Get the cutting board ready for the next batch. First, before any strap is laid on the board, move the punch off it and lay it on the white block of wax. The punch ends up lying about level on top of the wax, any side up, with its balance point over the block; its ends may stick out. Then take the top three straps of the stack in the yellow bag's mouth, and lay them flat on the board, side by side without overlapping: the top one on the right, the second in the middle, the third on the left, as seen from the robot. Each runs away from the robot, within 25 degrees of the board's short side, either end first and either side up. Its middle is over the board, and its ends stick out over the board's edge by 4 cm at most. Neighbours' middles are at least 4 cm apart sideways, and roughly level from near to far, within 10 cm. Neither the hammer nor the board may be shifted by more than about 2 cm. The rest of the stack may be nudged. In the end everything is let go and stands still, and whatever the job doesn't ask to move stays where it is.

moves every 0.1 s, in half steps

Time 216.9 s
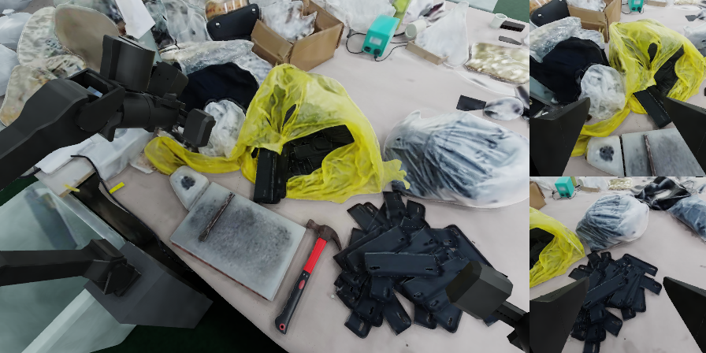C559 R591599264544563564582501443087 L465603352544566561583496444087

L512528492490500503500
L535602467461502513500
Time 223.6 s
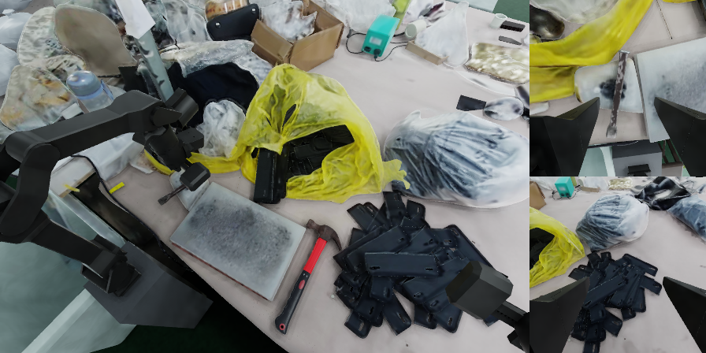C559 R591599264544563564582501443086 L449649338508600501576495435064

hold
hold
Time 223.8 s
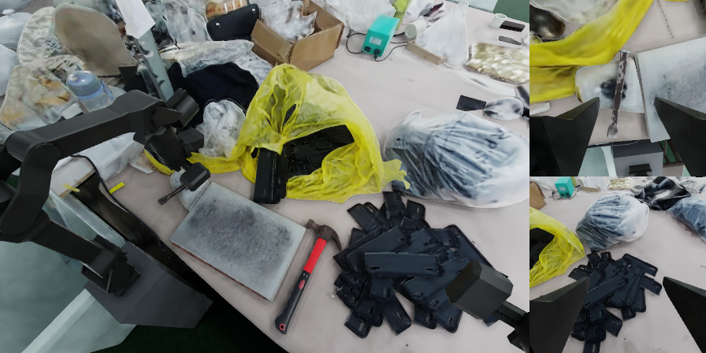C559 R591599264544563564582501443086 L449649338507600502576496435065

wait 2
L503502500
L511504504502496499500
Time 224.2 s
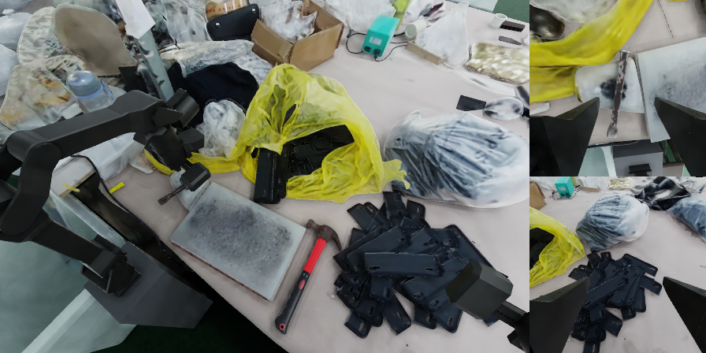C559 R591599264544563564582501443086 L449650338507600502576496435065

L523508509503490497500
L539510514505482493500
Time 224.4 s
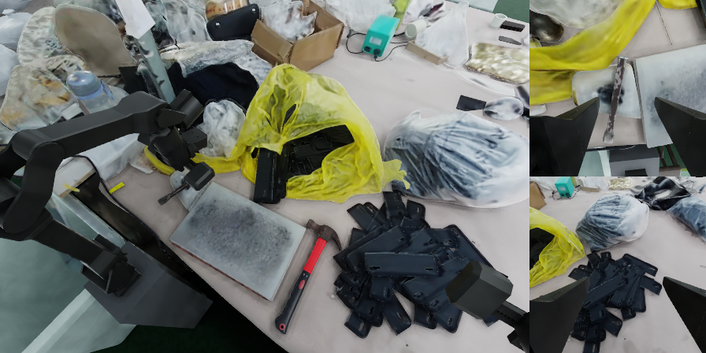C559 R591599264544563564582501443086 L452651339508600503579496438065

L550512515506478492500
L560512517507474489500
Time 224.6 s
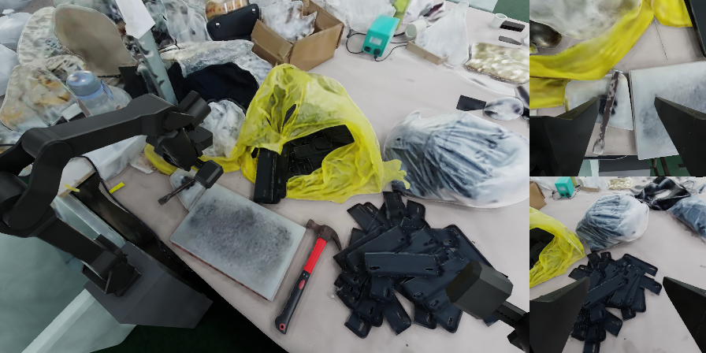C559 R591599264544563564582501443086 L457652341510599506583495445065

L568514515507472489500
L577516513505470488500
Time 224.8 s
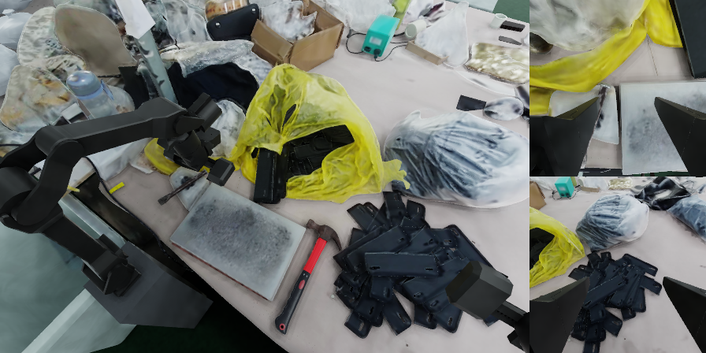C559 R591599264544563564582501443086 L464653343513599509588493453065

L582516509505470485500
L585516507504470483500
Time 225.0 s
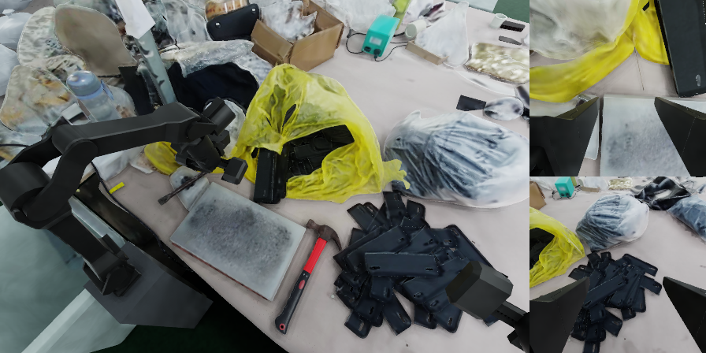C559 R591599264544563564582501443086 L472655343517598513592489463065

L585518501503470482500
L582516498500470482500
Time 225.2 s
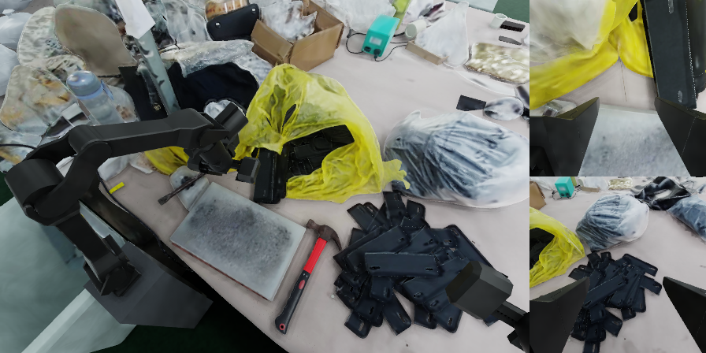C559 R591599264544563564582501443086 L481657343521597515595484473065

L579516493500472482500
L573512490499474483500
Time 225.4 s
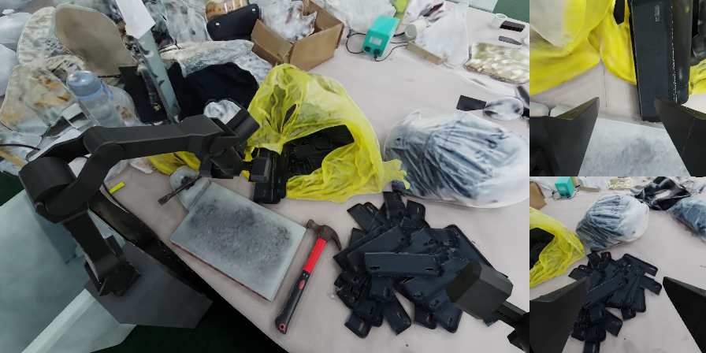C559 R591599264544563564582501443086 L488659343525595518596478482065

L563512488497478484500
L552508490497482487500
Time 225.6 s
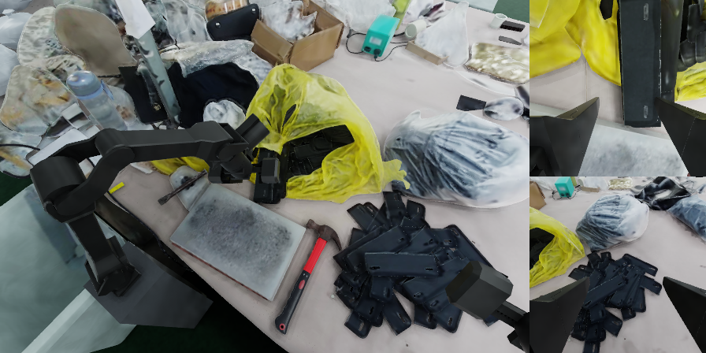C559 R591599264544563564582501443086 L493660342527594519596475488065

L539508490498488491500
L523504493500492494500
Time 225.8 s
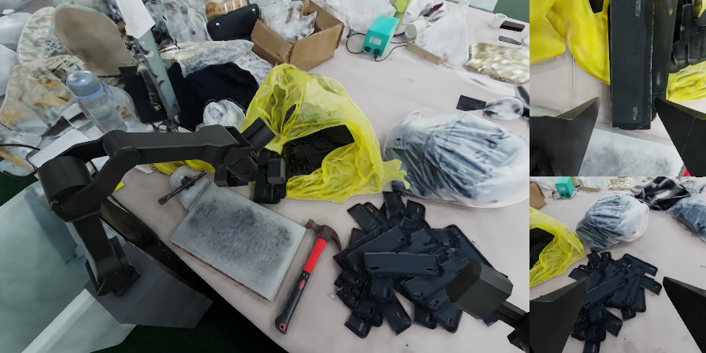C559 R591599264544563564582501443086 L497661341529594519596471493065

L509502498
hold
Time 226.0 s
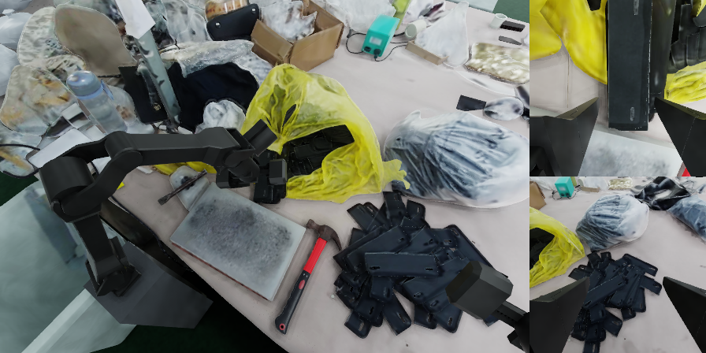C559 R591599264544563564582501443086 L498661340530593520595471494065

hold
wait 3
L504506502490502501500
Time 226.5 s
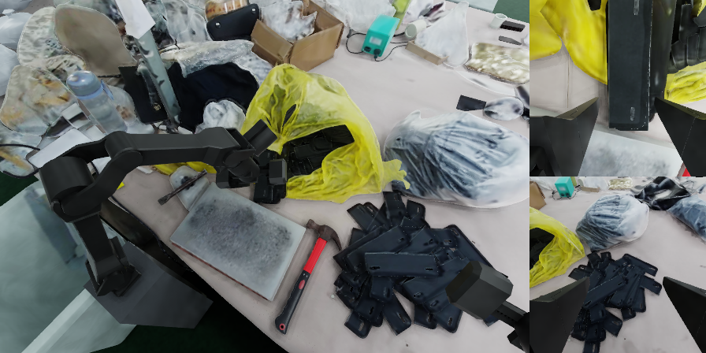C559 R591599264544563564582501443086 L498661340530593520595471494065

L508510503480504501500
L510512505476506500500
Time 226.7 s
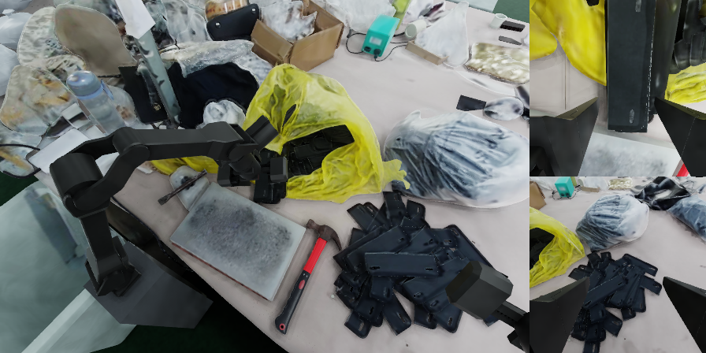C559 R591599264544563564582501443086 L499662341530594514596471495065

L511514504476506500500
L508512501484504500500
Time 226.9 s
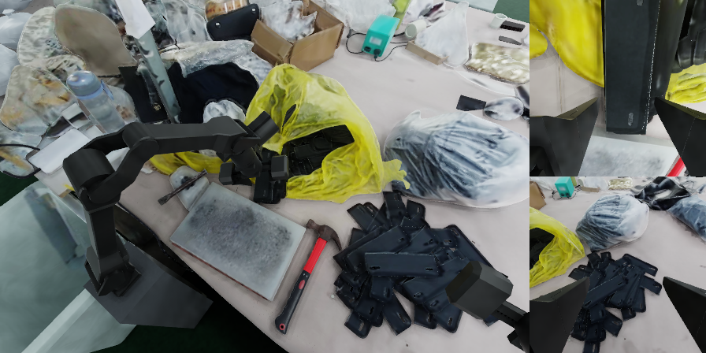C559 R591599264544563564582501443086 L500664341530595504595470496065

L506512500
L504506499
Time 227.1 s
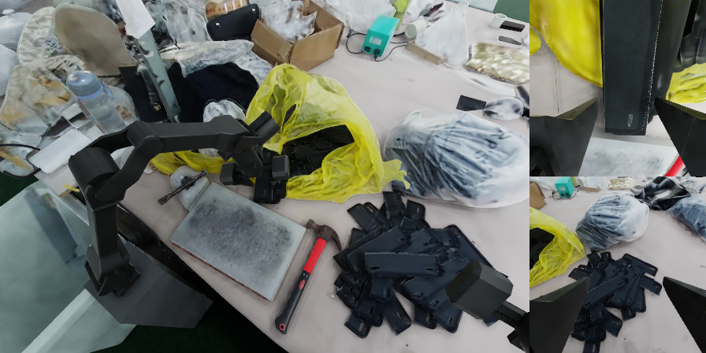C559 R591599264544563564582501443086 L501665341530595503595470496065

hold
L500498500502500499480
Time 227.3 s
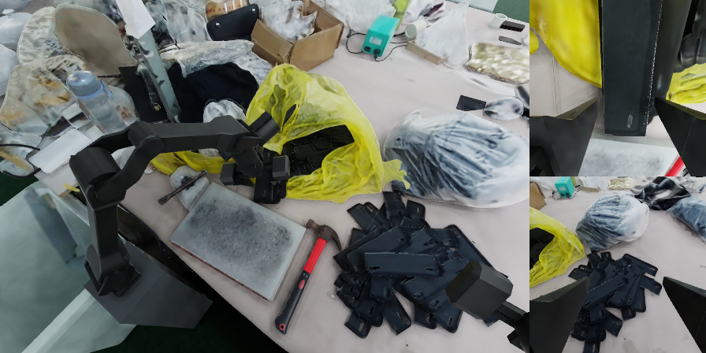C559 R591599264544563564582501443086 L501665341530595503595470496059

L500500500500500500480
L500500500500500500491
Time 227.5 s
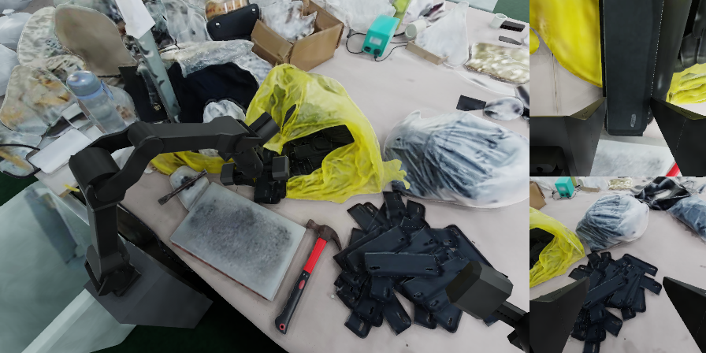C559 R591599264544563564582501443086 L501665341530595503595470496049

hold
hold
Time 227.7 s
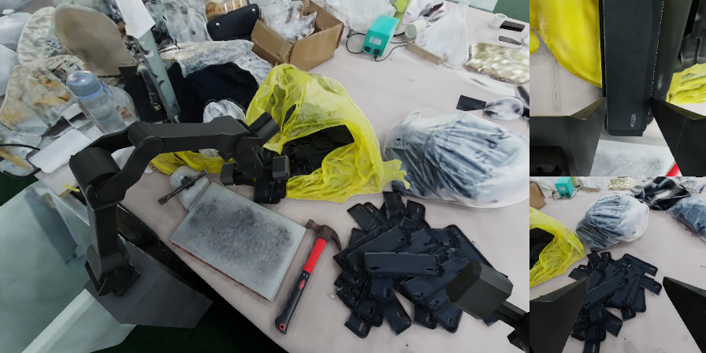C559 R591599264544563564582501443086 L501665341530595503595470496049

hold
L496488501500500500506
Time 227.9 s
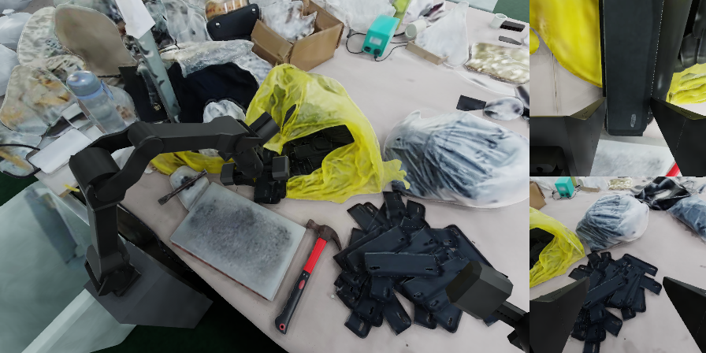C559 R591599264544563564582501443086 L501665341530595503595470496049

L493476501
L495452478
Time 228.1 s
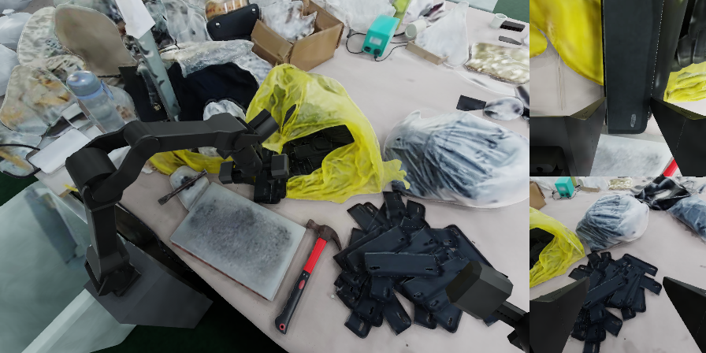C559 R591599264544563564582501443086 L500662341530595503595470496049

L495434457
L497454466
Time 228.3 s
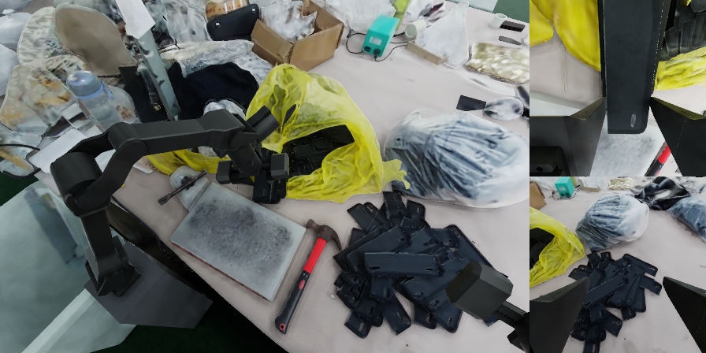C559 R591599264544563564582501443086 L500655336530595503595470496049

L499484490
hold
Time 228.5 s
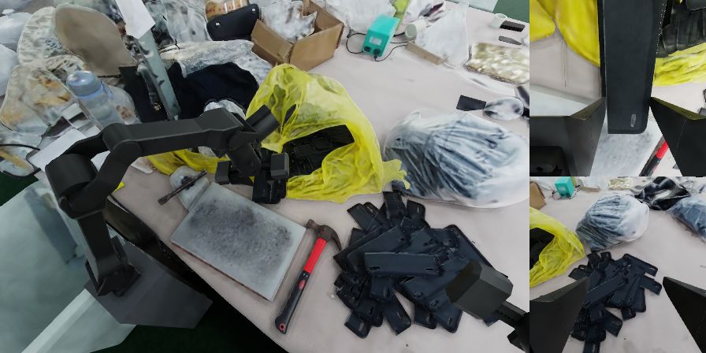C559 R591599264544563565582501443086 L499654336530595503595470496049

hold
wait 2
L503504485500504503500
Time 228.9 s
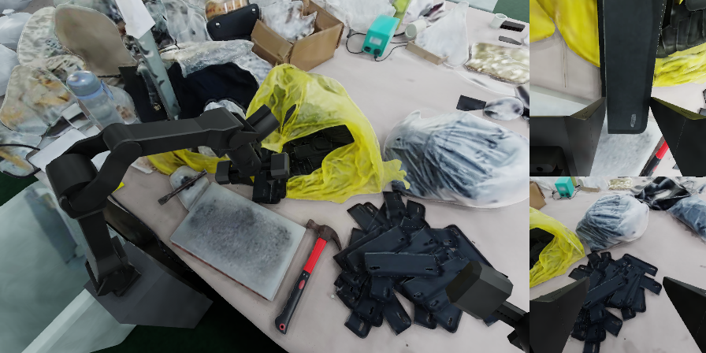C559 R591599264544563565582501443086 L500654336530595503595470496049

L509510445502512509500
L514520393503524516500
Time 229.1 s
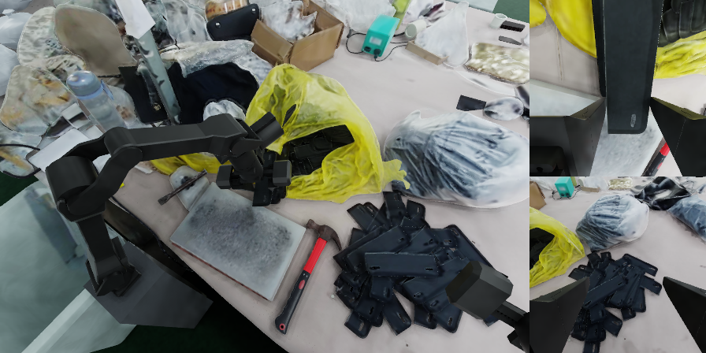C559 R591599264544563565582501443086 L500655332528596502596472493049

L513524355504532520500
L498528338505536525500
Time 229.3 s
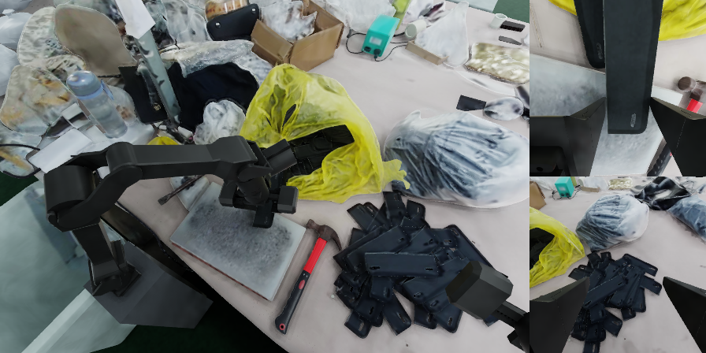C559 R591599264544563565582501443086 L502658314519598501596481478049

L481528342508538525500
L471522362510538521500
